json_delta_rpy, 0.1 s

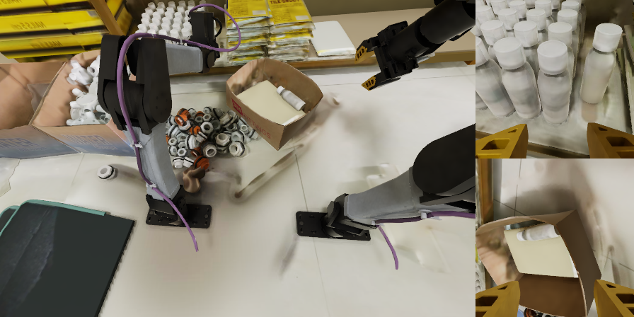R 337 -257 184, 42 19 -89, -81 -35 -46, 50. L 585 215 106, 89 31 -34, 32 -95 -2, 39. Camera -70 14 482, 45 8 -89, 7 -100 -5

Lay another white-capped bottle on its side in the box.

{"left": {"position": {"x": 0.7, "y": 0.6, "z": -0.4}}}
